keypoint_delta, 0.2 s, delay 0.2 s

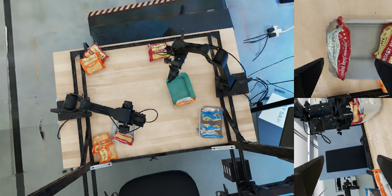R 131 1259 295, -45 6 -89, 13 99 0, 80. L -118 1310 81, -3 100 2, -15 1 -99, 77. Camera 1448, 0 99 15, 100 0 0

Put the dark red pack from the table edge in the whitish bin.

R500500500500500500500500500 L498479483499499493500501502
